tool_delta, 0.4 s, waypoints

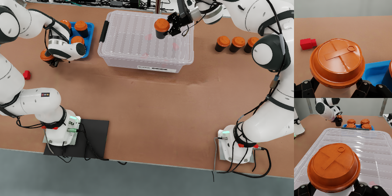R 110 778 758, -83 56 -6, -8 -1 100, 71. L -639 956 663, -79 57 21, 24 -2 97, 72. Camera 1038, 1 93 37, 100 -1 0

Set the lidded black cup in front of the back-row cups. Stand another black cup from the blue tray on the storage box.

R501492491503498499461 L510487485502499501461
